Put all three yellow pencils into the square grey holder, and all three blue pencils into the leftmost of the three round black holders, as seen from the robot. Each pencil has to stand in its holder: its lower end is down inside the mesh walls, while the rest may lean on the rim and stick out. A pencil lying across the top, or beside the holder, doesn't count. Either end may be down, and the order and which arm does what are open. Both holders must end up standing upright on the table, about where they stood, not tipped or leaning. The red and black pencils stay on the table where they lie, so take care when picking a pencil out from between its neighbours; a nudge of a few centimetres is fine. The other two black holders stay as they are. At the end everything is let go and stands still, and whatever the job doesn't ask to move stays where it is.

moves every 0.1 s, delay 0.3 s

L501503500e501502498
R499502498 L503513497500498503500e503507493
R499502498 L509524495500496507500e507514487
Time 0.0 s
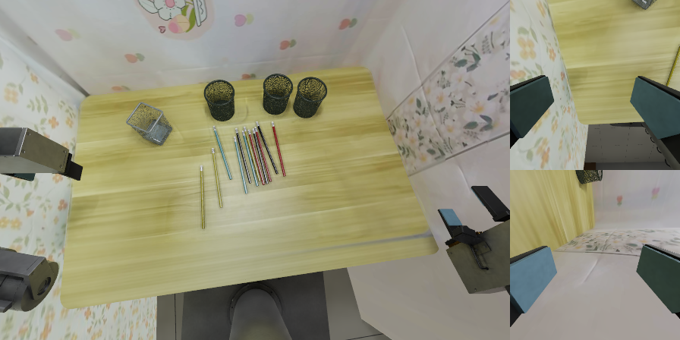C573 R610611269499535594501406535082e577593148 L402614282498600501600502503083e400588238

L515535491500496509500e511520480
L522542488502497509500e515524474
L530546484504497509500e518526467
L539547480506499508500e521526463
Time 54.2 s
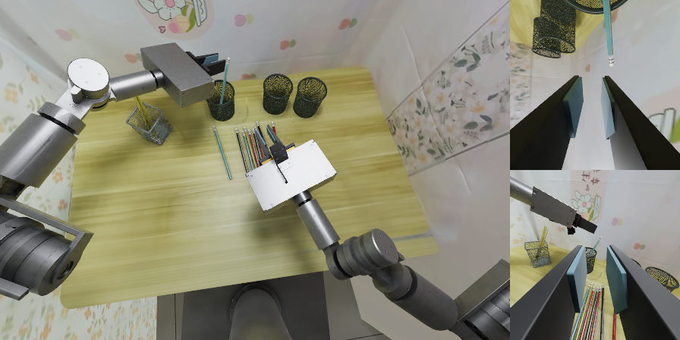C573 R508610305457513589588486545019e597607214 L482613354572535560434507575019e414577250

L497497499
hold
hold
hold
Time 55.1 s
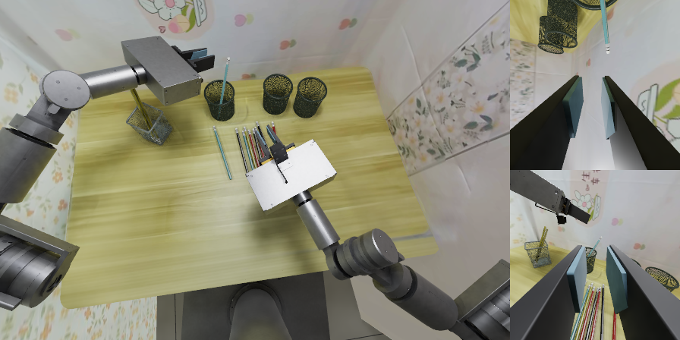C573 R508610305457513589588486545019e597607213 L477606350572535560434506575019e408582245

R518521481e498507449
R527521482499502500500e498503448
R531519484501504500500e498500452
R530515487501504499500e499498461
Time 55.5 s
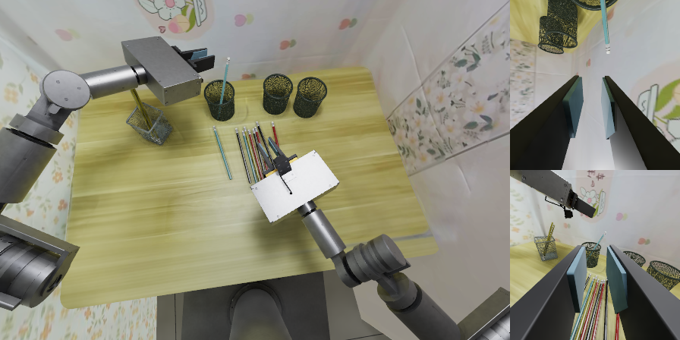C573 R510615299453514587586487549019e597610200 L477606350572535560434506575019e408582245

R521511491500503499500e500498476
R509505497e500499491
R501501499
hold
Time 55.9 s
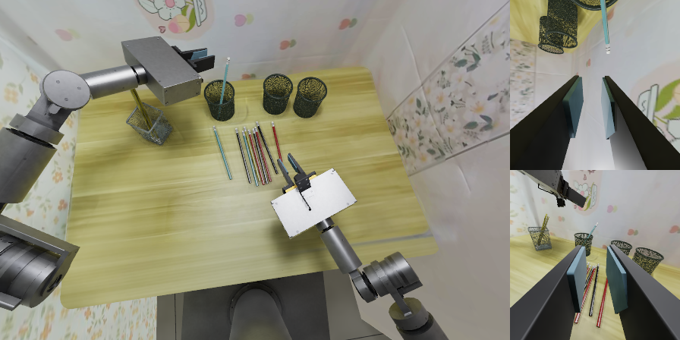C573 R522622293456513589588486545019e596611182 L477606350572535560434506575019e408582245

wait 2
L504502497501502503500e502500500
L514510488505508512500e507500501
L526520478510516522500e513499502
L532527470514523529500e519498502
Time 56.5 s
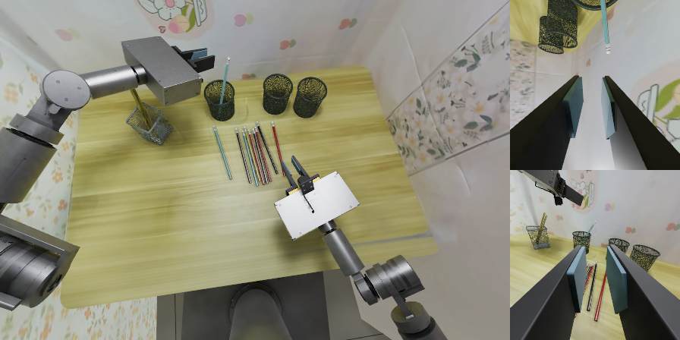C573 R523623293457513589588486545019e597610180 L477606350572536560435505576019e409582246

L532529467518528535500e523498502
L528528467521530538500e525497502
L521523471522531539500e526497501
L514517477521530538500e527495501
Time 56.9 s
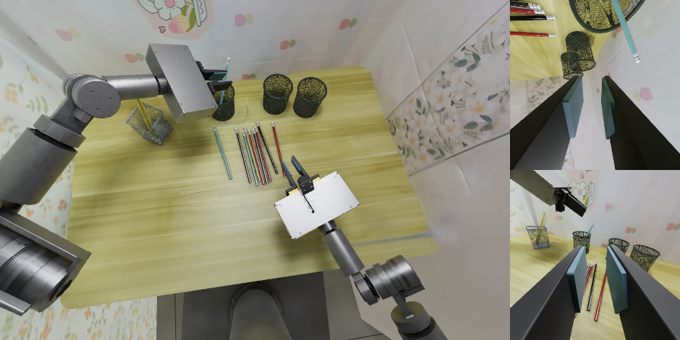C573 R523623293457513589588486545019e597610180 L488616340570553548461472588019e414582246

L508508484520528535500e525495500
L504501490517523529500e521495500
L502497494512516522500e516496499
L502497497508510513500e510497500
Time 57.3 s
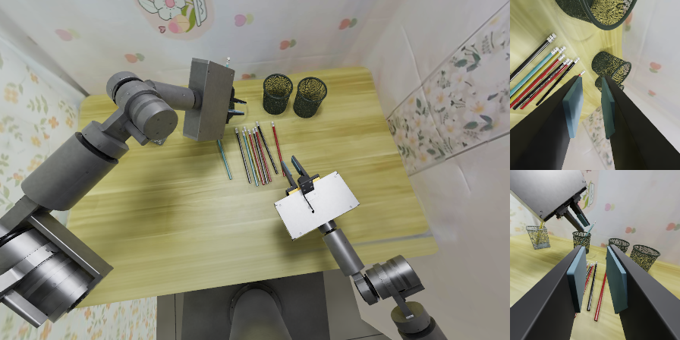C573 R523623293457513589588486545019e597610180 L495625329550577541528441576019e424580247

L502498499503504504500e504499500
hold
hold
hold
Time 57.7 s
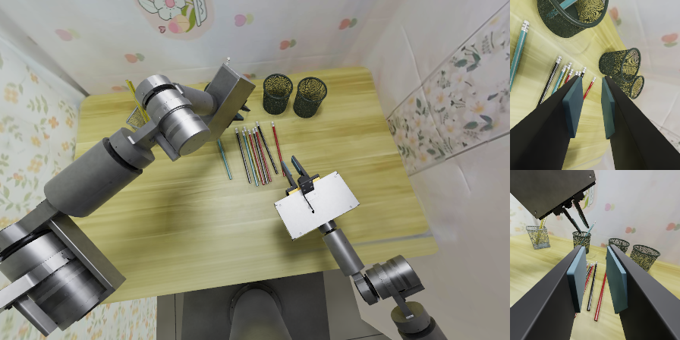C573 R523623293457513589588486545019e597610180 L496625327536582544559443558019e431579247

hold
L497515491499502506500e504503497
L489548466498508522500e512511488
L479574442497515537500e520518477
L475572433498519542500e525521471
L477550442501518537500e523518471
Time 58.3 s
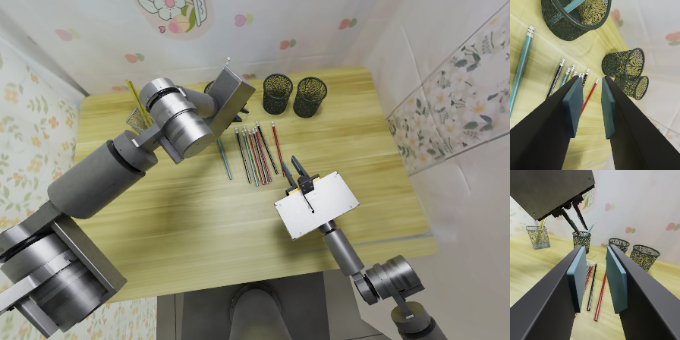C573 R523623293457513589588486545019e597610180 L494630324530585543566449556019e432580245

L487525463501513523500e515512480
L496509485500505509500e507504492
L500501497
hold
